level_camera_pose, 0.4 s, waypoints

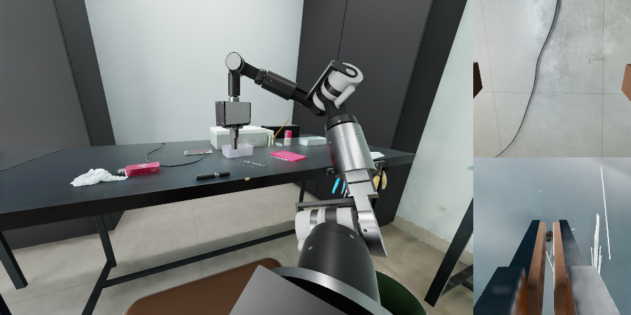R -8 138 618, 0 100 0, 68 0 73, 4. L -611 294 -198, -25 96 13, 94 21 26, 74. Base. Head -56 17. Camera 208, 0 29 96, 100 0 0
R498535404500600500568500573004 L347573201475596513594521526074 B500500500 E500500

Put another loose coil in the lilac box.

R498536419508600505577491563001 E501500
